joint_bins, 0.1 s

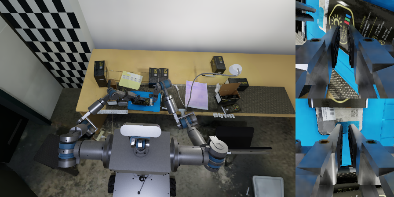R joints 151 -103 -111 -54 11 103 -61, 538 -66 38, 21 6 -98, 98 -4 20, 8. L joints -118 -81 135 -88 -49 62 123, 538 31 33, 18 -69 -70, -19 68 -71, 10. Camera -129 -25 1307, 48 1 -88, 5 -100 2

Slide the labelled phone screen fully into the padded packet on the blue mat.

127 128 126 126 127 128 128 0 128 128 128 128 128 128 128 28
